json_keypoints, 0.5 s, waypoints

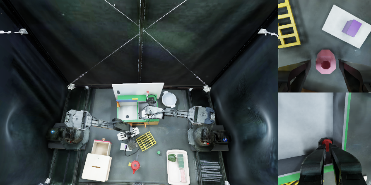R 143 -117 93, 15 -25 -96, 4 -96 26, 5. L 1 71 25, -8 -3 -100, -35 94 0, 50. Camera -219 17 1239, 44 -1 -90, 1 -100 2
{"right": {"points": [125.0, -86.8, 207.5, 142.9, -105.2, 89.6, 144.0, -129.0, 96.1]}, "left": {"points": [10.6, 75.1, 144.9, -11.2, 104.4, 25.3, 13.1, 38.5, 25.3]}}

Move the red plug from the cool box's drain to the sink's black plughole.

{"right": {"points": [122.0, -87.8, 198.3, 140.1, -109.0, 81.1, 141.0, -128.3, 86.5]}, "left": {"points": [10.6, 75.0, 145.0, -11.2, 104.5, 25.4, 13.2, 38.4, 25.4]}}
